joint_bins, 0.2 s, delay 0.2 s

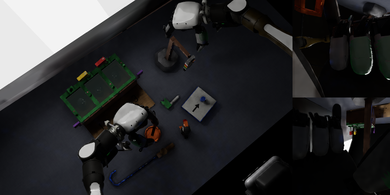R joints -32 -80 120 -78 39 32, 557 -218 62, -30 55 -78, -91 -41 7, 95, tips 25 134 70, 27 12 78, 19 75 5, 35 73 -7, 50 72 -24. L joints 39 -76 93 67 -53 -27, 375 63 65, -74 -58 -34, 61 -79 0, 42, tips 38 -112 66, 38 -44 70, 19 -76 8, 34 -74 -5, 46 -74 -24. Camera 274 178 1218, 17 -14 -97, -62 -78 0

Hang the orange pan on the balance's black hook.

128 128 128 128 128 128 255 128 128 128 128 128 128 128 128 128 128 128 128 128 128 128 128 128 128 127 128 128 0 129 135 127 128 122 127 128 128 128 128 128 128 128 128 128
